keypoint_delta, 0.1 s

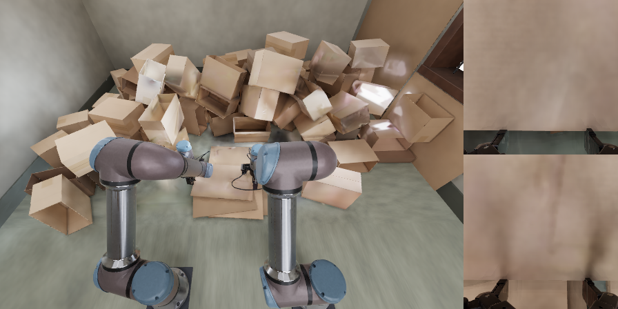R 119 1023 659, 1 100 -1, 10 1 99, 87. L -276 1022 701, -1 100 1, -11 1 -99, 88. Camera 1046, -2 75 66, 100 3 0

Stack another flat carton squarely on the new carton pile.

R507498525498501501497500501 L512501521502499498502501498
